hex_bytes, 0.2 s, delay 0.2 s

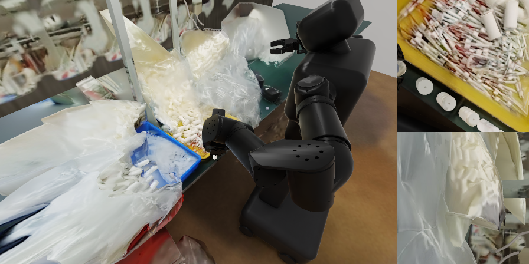R 428 547 1239, -93 27 25, 26 0 96, 94. L 75 706 562, 6 89 45, 99 0 -13, 17. Camera 765, 0 72 69, 100 0 0

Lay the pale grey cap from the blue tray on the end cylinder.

8008008008008008000007FD80080D800800800B2D
